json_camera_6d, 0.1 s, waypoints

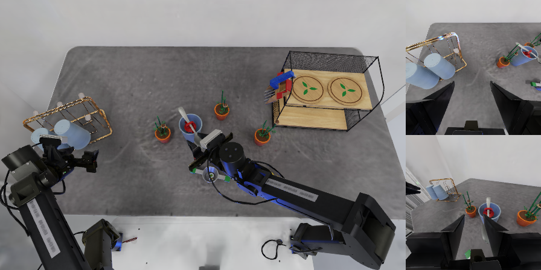R -25 14 765, -67 -45 59, 74 -52 44, 39. L -361 50 735, 14 -35 93, 99 9 -11, 78. Camera 887, -1 -41 -91
{"right": {"position": [-0.025, 0.014, 0.765], "rotation": [-0.111, -0.726, -0.679, 0.736, -0.519, 0.435], "gripper": 0.039}, "left": {"position": [-0.361, 0.050, 0.735], "rotation": [0.046, -0.933, -0.356, 0.990, 0.091, -0.110], "gripper": 0.078}}

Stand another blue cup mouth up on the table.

{"right": {"position": [-0.031, 0.019, 0.737], "rotation": [0.009, -0.644, -0.765, 0.659, -0.572, 0.489], "gripper": 0.040}, "left": {"position": [-0.407, 0.026, 0.743], "rotation": [-0.078, -0.938, -0.338, 0.997, -0.069, -0.037], "gripper": 0.077}}
